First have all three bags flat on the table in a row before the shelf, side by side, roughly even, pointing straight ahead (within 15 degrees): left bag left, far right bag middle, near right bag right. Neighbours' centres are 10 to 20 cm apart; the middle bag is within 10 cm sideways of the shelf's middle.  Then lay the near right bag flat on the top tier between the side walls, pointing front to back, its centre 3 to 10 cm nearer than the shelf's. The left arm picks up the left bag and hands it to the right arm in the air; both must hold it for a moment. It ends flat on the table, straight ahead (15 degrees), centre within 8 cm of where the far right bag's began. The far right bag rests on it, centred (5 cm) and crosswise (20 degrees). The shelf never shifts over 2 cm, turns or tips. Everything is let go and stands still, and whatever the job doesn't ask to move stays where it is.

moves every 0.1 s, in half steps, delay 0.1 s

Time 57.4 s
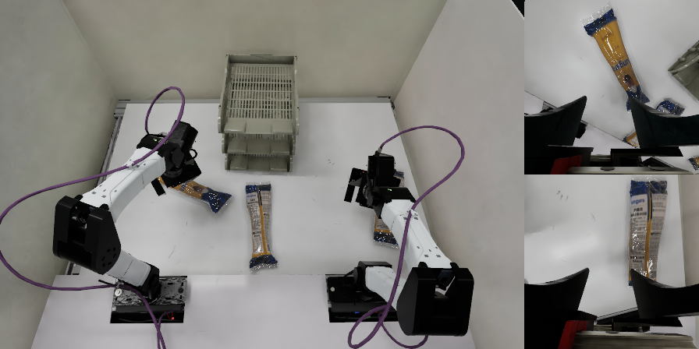C559 R592717358521582554595496470085 L440712372464588531571505570085

R618496556510476503500 L510532565524418515500
R602482564516476502500 L494510533520446514500
R589468572524476499500 L486492514514466512500
R554480566524474497500 L482484498509482511500
R531498559522476497500 L483482494503490512500
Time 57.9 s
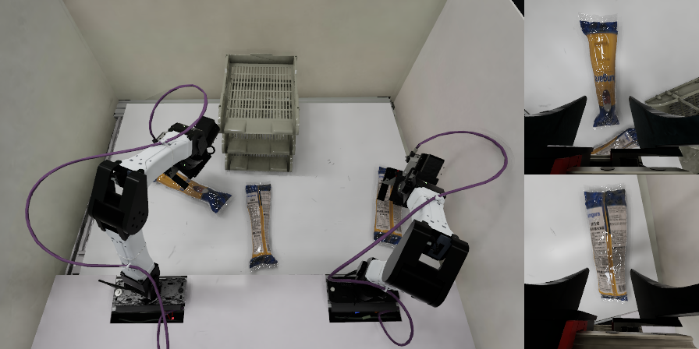C559 R613720361520583553595497469085 L442717379453584526548499588085

R510500547518478498500 L483484494501496510500
R501492540518480498500 L485484494499498510500
R494486533514482500500 L487486494499500510500
R491488527512484501500 L491488495501500506500
R489490524510486503500 L496494497
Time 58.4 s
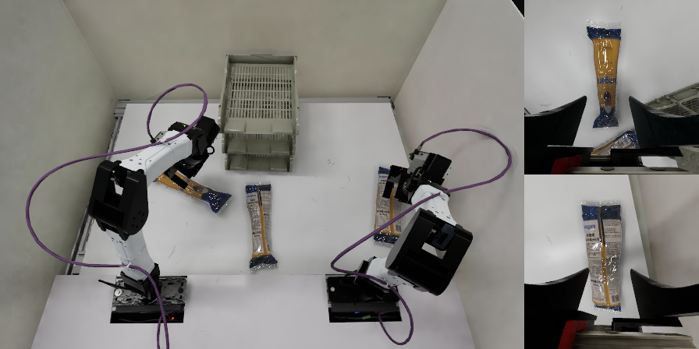C559 R615721364519581556596496472085 L441715378450582526547501588085

R489490524510486503500 L498496498
R490490519510488503500
R492492515506492501500
R495494509504494502500
R497498504
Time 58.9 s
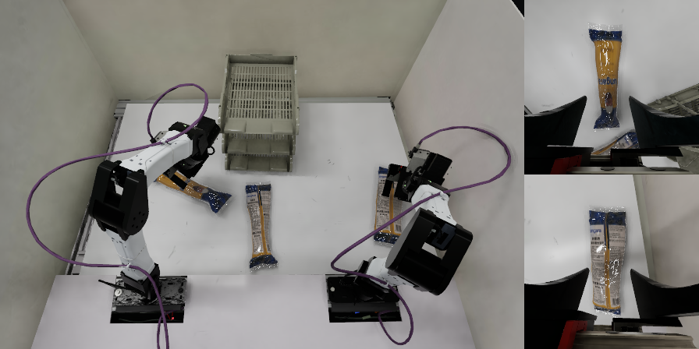C559 R613720366515578560597499478085 L440715378449582526547502588085

hold
hold
hold
hold
hold
